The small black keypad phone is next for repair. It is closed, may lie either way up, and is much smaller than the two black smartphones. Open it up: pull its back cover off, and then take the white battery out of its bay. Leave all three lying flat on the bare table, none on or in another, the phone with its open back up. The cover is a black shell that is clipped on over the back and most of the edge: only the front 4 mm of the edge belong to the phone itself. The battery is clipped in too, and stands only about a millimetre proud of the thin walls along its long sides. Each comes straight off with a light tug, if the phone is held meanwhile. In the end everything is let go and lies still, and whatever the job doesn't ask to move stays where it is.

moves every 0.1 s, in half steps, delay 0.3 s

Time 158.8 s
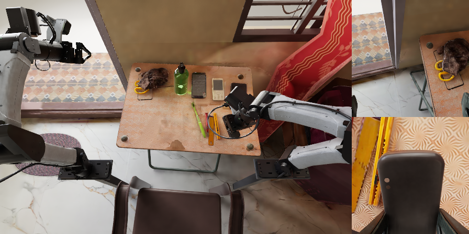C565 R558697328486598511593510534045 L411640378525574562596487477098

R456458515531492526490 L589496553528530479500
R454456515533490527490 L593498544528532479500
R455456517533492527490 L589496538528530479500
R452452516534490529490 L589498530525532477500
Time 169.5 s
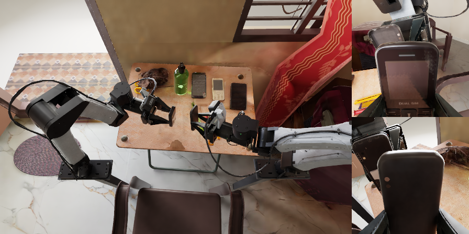C565 R518668324417530547554524580045 L496668327594501467467499406045

R589568510454530455490
R590566505454528455490
R589562503455528457490
R588562499453526460490
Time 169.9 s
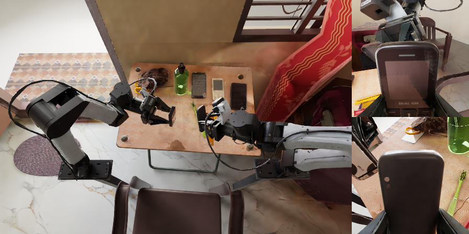C565 R526674326429552548568530567045 L496668327594501467467499406045

R587564496451524458490
R587566494451524458490
R588564489451524458490
R587562485449524461490
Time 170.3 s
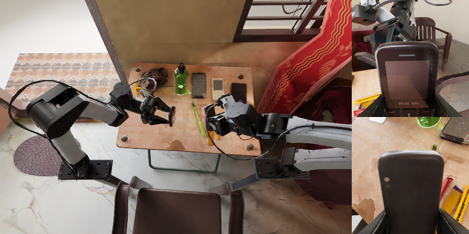C565 R535678330446570546581530550045 L496668327594501467467499406045

R587558483449524461490
R584558482449522461490
R584556480449522461490
R583554478448522463490
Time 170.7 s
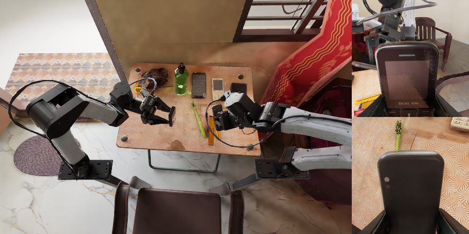C565 R544685333463585537591525533045 L496668327594501467467499406045

R583552476448522463490
R580550475448522463490
R573554470453520468490
R566554468458516471490
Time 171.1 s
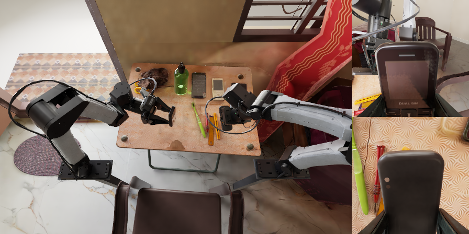C565 R553692335480595523597516516045 L496668327594501467467499406045

R558548466466512477490
R545540466473508482490
R535534467478504487490
R531532466483502490490
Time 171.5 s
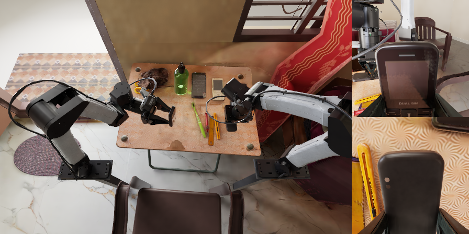C565 R560700337493599509600506504045 L496668327594501467467499406045

R531532466483502490490
R532528463483502490490
R532528463483502490490
R534528463483502490490
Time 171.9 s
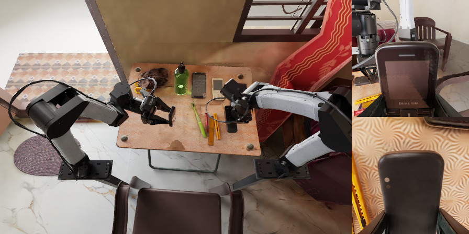C565 R560704337495600505600505502045 L496668327594501467467499406045

R534530463483502488490
R534530463483502488490
R534526463483502488490
R536520463483502488490
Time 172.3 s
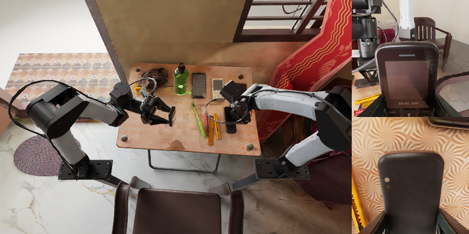C565 R560706337495600506600505502045 L496668327594501467467499406045

R536516463483502488490
R536514461483502488490
R538514460483502488490
R538514460483502488490
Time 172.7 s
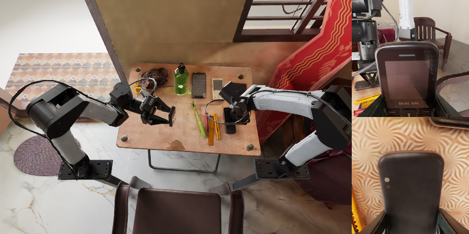C565 R560707338495600506600505502045 L496668327594501467467499406045

R535512465485502489490
R525506474487500491490
R518504479492500494490
R513502485495500495490
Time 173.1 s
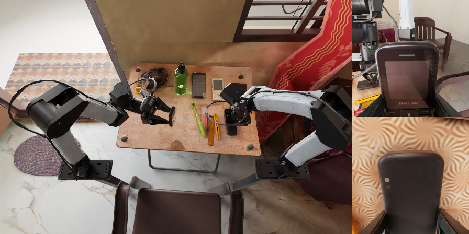C565 R562709336497600503600503501045 L496668327594501467467499406045

R504500493
R503498495
R503500495
R503498495
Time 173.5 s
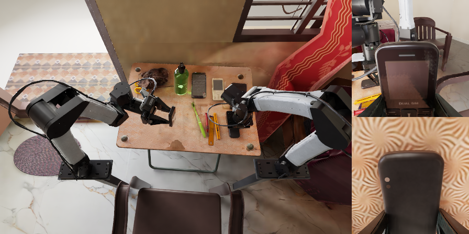C565 R564709333499600499600501501045 L496668327594501467467499406045

R503500497
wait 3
R501500498500500500514
R501500498500500500511
R498498500500500500507
R492496508
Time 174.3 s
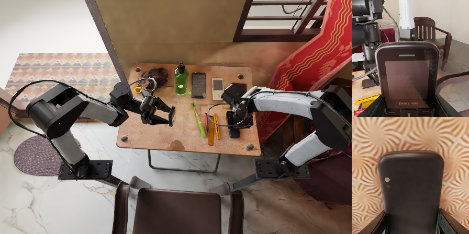C565 R565709333500600499600500501046 L496668327594501467467499406045

R492496510
R492496510
R481472507
R470450503505498505500
R455436502517490512500
R448434496528482522500
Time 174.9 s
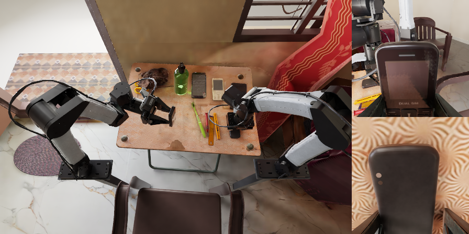C565 R566710332501600497600499500055 L496668327594501467467499406045

R449444494535478525500
R452456497537478526500
R453468503541478525500
R448468508544478529500
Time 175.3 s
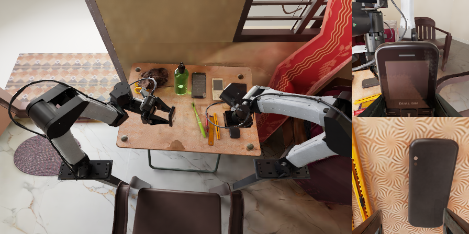C565 R559701331494600505600506507055 L496668327594501467467499406045

R441464512547478532482
R436460515549476533482
R432458518549476533491
R430456519552474535500
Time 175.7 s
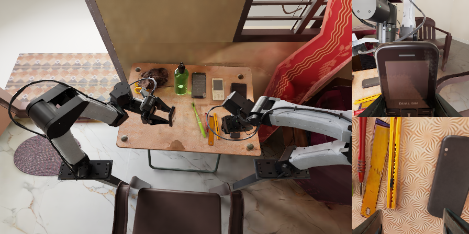C565 R554696327480596518597516521051 L496668327594501467467499406045

R427452520552474535500
R424450518552474537500
R422446519552476539500
R422442517553476541500
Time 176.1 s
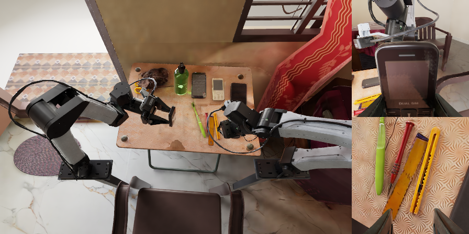C565 R547693325464588531590524537038 L496668327594501467467499406045

R422438517553476543500
R417432516554474545500
R417428516554474547500
R416424512554474547500
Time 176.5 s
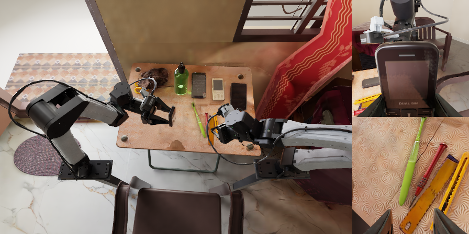C565 R539691324448575540580527554038 L496668327594501467467499406045

R416426510554474547500
R417426507554474547500
R419422505555474549500
R420416501553472551500
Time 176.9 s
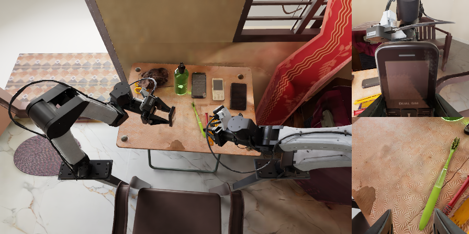C565 R530687324432558545567526569038 L496668327594501467467499406045

R419410497554470553500
R420406494554468555500
R422404494552468555500
R428404493548472552500
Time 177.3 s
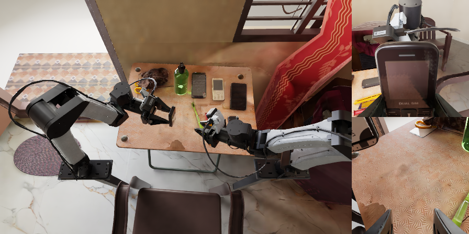C565 R520686325420540545555519581038 L496668327594501467467499406045

R437400495543476549500
R445398501535484543500
R456412504527490535500
R464430504519494526500
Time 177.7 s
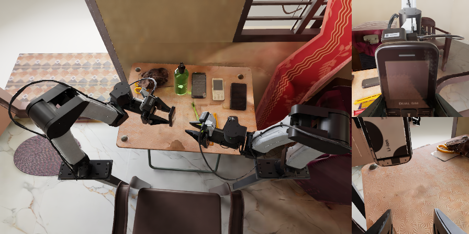C565 R510684323410522537540511591038 L496668327594501467467499406045

R470450505515496521500
R474462504512498516500
R476466504510498514500
R476464504510498514500
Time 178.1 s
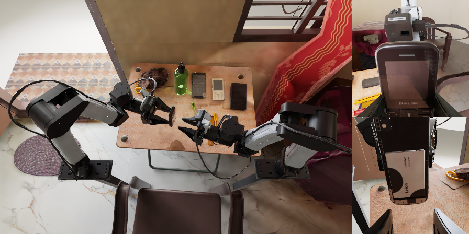C565 R504677324406509534534507594038 L496668327594501467467499406045

R478468503509498512500
R484474502509498510500
R490478500509498510500
R492480500508500508500
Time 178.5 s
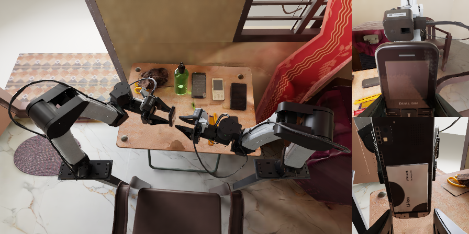C565 R501675325406506534534507594038 L496668327594501467467499406045

R492480500508498508500
R494476501507500511500
R496478501504500509500
R498484499504500507500
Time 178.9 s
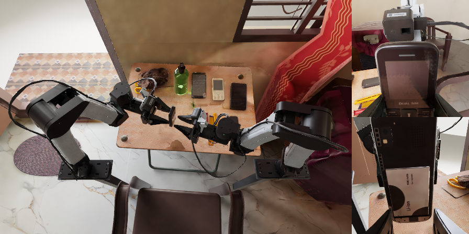C565 R500675325406506534534506594038 L496668327594501467467499406045

R500490500
R500496500
hold
hold
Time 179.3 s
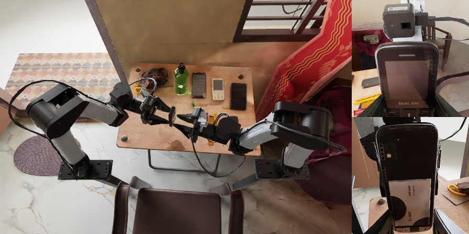C565 R499672325406501534534505594038 L496668327594501467467499406045

hold
hold
R494502501
R489504505
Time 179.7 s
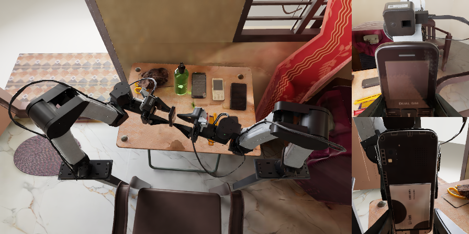C565 R499672325406500534534504594038 L496668327594501467467499406045

R487502505
R493506504
R496506501
R499506502
R499506502
R498506500
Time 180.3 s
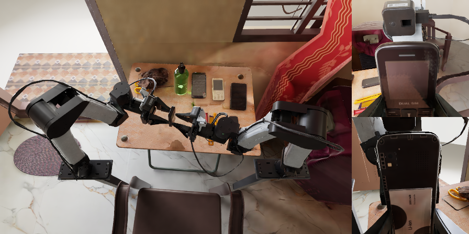C565 R498671326406499534533504594038 L496668327594501467467499406045

R499506502
R498506500
R498506500
R498506500
R500506500
R500506500
R500504500
R500504500
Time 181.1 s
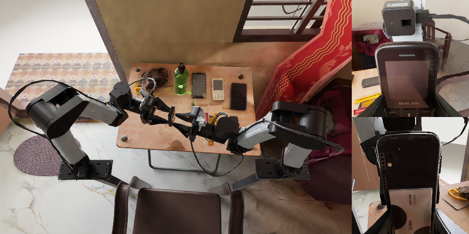C565 R497671326406500533533504594038 L495669327594501467467499406045

R500504500
hold
R500502500500500498491
R500502500500500498491
R500502500500500500494
R500500500500500500495
R500500500500500500495 L502496500
R500500500500500500505
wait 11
R502500500
R506500499
R510500498
R513500495
R521500493
R528502489
R540502486
R548502484 L495498503
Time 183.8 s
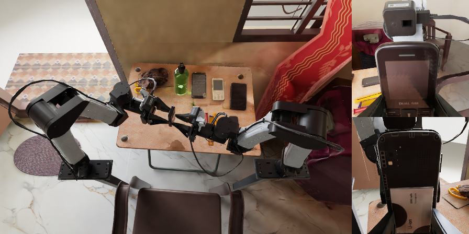C565 R498672326406501533533504594033 L496669327594501467467498406045

R548502484496500493500 L493498506
R540498486493500489500 L493496504
R533482490493502489500 L495498503
R533482490493502487500 L494500501
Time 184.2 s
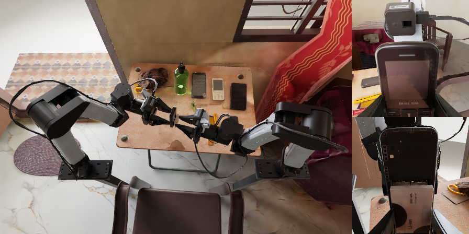C565 R502674324406503533533504594033 L497669326595501468468498405045

R535498494492502483500
R538510495489502480500
R536518497489504478500
R537516499489502478500
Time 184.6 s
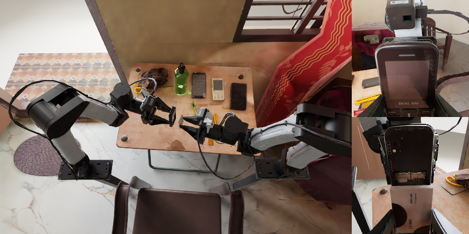C565 R506671323406510533533504594033 L496668327595501467467499405045

R534516504489504478500
R531512511487504480500
R522506515488504482500
R516498517488502486500
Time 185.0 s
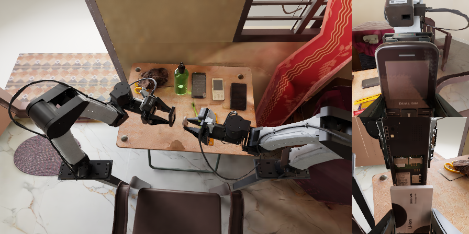C565 R510674322408523533534504594033 L496668327594501467467499406045

R510492516490500486500
R508492517491500488500
R506492515491500488500
R504492516493500487500
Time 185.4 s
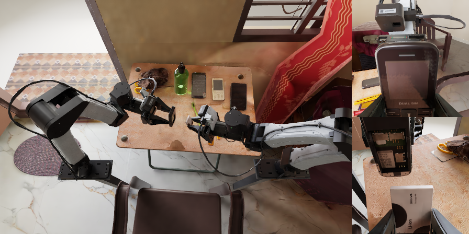C565 R514678325414538533538505592033 L496668327594501467467499406045

R502494516492498485500
R500494518492498485500
R498498519492498485500
R500508516492498483500
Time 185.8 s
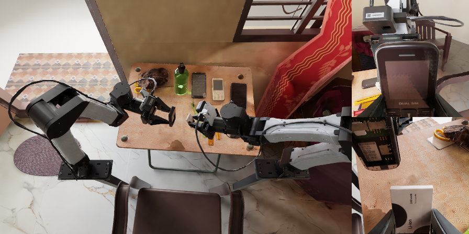C565 R514679328419548532540506592033 L496668327594501467467499406045

R499512515491498481500
R498508517493498481500
R496506517494498483500
R496504517494498483500
